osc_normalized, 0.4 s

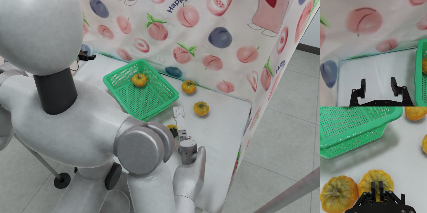R 302 -182 66, 62 46 -64, 60 -80 0, 7. L 469 353 186, 84 -12 -52, -14 -99 0, 51. Camera -207 -351 960, 54 25 -80, 41 -91 0

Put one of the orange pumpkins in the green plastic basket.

[0.106, 0.013, 0.203, 0.036, -0.003, -0.030, 1.00, 0.000, 0.000, 0.000, 0.000, 0.000, 0.000, -0.43]
